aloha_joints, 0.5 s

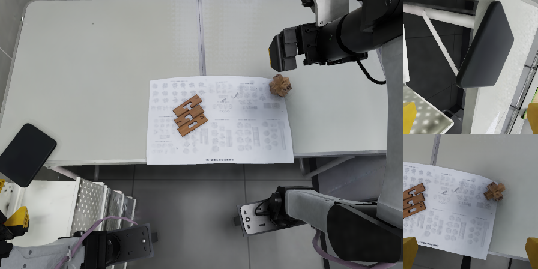R joints -12 76 97 -85 -7 -11, 270 -256 301, 46 3 -89, 2 -100 -2, 94. L joints 84 97 43 -42 55 0, 160 433 45, 81 -15 -57, 58 2 81, 94. Camera 5 1 696, 33 -9 -94, -19 -98 2
[1.458, 1.692, 0.754, -0.736, 0.964, 0.002, 1.00, -0.201, 1.329, 1.700, -1.478, -0.117, -0.189, 1.00]

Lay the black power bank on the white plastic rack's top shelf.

[1.501, 2.040, 0.805, -0.745, 1.289, 0.427, 1.00, -0.201, 1.329, 1.700, -1.478, -0.117, -0.189, 1.00]
